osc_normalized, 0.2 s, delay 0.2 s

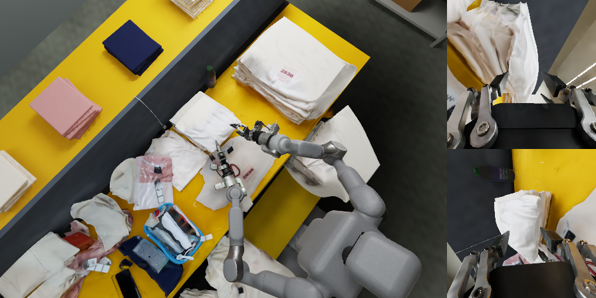R 688 -181 183, 80 10 -59, -59 -7 -81, 69. L 717 -65 145, 86 -50 0, 0 0 100, 71. Camera 497 142 1428, 13 -16 -98, -77 -63 0

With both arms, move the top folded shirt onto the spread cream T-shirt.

[0.039, -0.001, -0.009, 0.036, -0.228, 0.028, -0.64, 0.000, 0.000, 0.000, 0.000, 0.000, 0.000, -0.64]
